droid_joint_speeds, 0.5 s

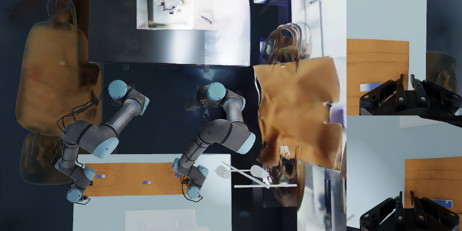R joints 245 -55 101 -132 -81 154, -612 -206 27, 1 -17 -99, 0 99 -17, 27. L joints -122 -51 96 -140 -98 -212, -613 569 26, 1 15 -99, 0 99 15, 27. Camera -221 70 1548, 5 -8 -100, 1 -100 8

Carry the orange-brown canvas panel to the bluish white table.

[0.00, -0.17, -0.07, 0.25, 0.00, 0.00, 0.29, 0.00, -0.17, -0.05, 0.21, -0.01, 0.00, 0.30]
